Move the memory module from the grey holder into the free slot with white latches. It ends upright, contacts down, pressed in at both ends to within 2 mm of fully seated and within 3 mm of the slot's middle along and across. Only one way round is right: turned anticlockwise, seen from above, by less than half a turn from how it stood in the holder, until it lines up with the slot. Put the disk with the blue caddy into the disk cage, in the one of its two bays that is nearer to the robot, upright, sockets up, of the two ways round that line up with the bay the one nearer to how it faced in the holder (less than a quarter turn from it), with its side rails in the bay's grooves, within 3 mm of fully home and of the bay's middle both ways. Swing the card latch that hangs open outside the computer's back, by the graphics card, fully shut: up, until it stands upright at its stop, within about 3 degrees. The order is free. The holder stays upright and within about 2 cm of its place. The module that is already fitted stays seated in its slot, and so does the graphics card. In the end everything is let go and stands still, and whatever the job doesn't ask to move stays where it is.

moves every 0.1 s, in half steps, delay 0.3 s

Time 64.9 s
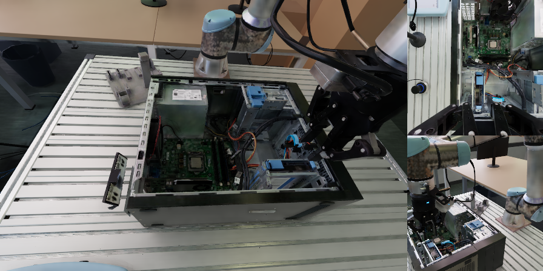C553 R558565292500600500494500600035

hold
hold
hold
hold
hold
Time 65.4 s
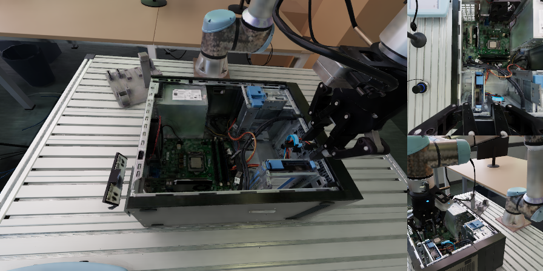C553 R558565292500600500494500600035

hold
hold
hold
hold
hold
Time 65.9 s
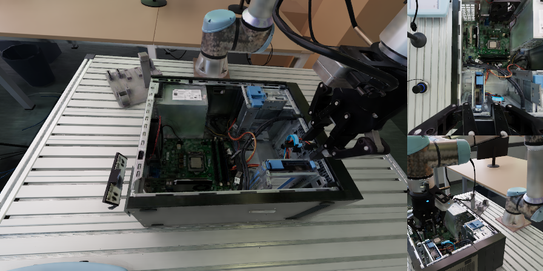C553 R558565292500600500494500600035

hold
hold
